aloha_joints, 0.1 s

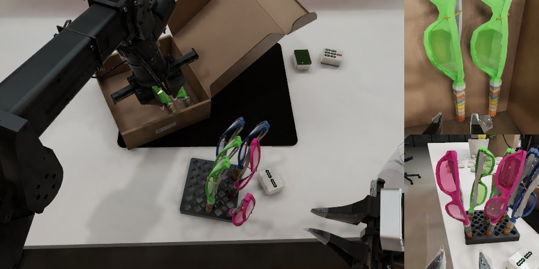R joints -10 83 7 44 -80 -33, 217 -170 105, 32 94 -10, 95 -32 2, 28. L joints -24 148 143 -75 7 -49, 480 66 57, 8 -20 -98, 42 -88 21, 22. Camera 72 3 603, 51 -1 -86, -1 -100 0
[-0.416, 2.577, 2.502, -1.309, 0.126, -0.858, 0.25, -0.178, 1.446, 0.124, 0.773, -1.402, -0.578, 0.32]

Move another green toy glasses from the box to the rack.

[-0.401, 2.597, 2.474, -1.269, 0.182, -0.846, 0.24, -0.178, 1.446, 0.124, 0.773, -1.402, -0.578, 0.32]
